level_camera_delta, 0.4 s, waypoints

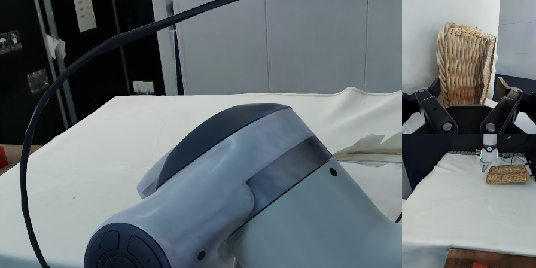R 44 316 491, 31 43 85, 15 -90 40, 89. Camera 388, -4 37 93, 99 10 0

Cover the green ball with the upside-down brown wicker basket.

R488467455481503506500
